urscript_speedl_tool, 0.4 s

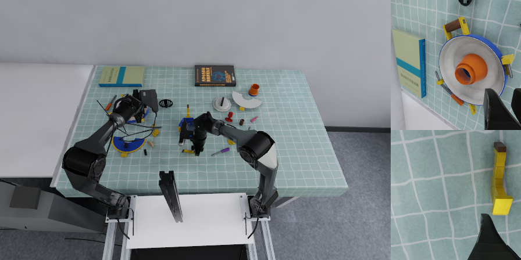R 22 898 448, -9 100 0, 12 1 99, 35. L -247 768 590, -14 81 57, 9 58 -81, 19. Camera 968, 1 85 52, 100 -2 0

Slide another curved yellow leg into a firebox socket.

speedl(in_tool([0.005, 0.001, 0.036, 0.00, 0.00, 0.00]), a=5) # right
rq_move(164) # right
speedl(in_tool([0.000, 0.000, 0.000, 0.00, 0.00, 0.00]), a=5) # left
rq_move(206) # left
